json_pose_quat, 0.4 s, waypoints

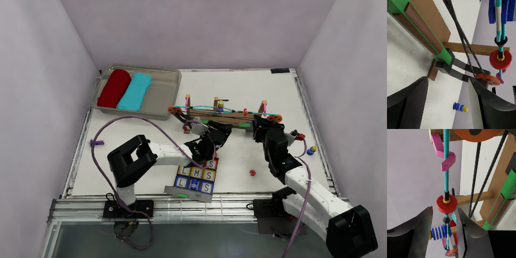R 313 -225 180, 96 -10 -27, -27 2 -96, 28. L 302 -104 123, 86 -35 -37, 25 -35 91, 48. Camera -172 23 944, 51 2 -86, 0 -100 -2
{"right": {"position": [0.313, -0.225, 0.180], "rotation": [0.404, -0.536, 0.590, -0.449], "gripper": 0.028}, "left": {"position": [0.302, -0.104, 0.123], "rotation": [0.426, 0.734, 0.381, 0.367], "gripper": 0.048}}

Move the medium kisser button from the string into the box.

{"right": {"position": [0.313, -0.229, 0.177], "rotation": [0.401, -0.526, 0.597, -0.454]}, "left": {"position": [0.321, -0.144, 0.171], "rotation": [0.556, 0.614, 0.418, 0.373], "gripper": 0.047}}
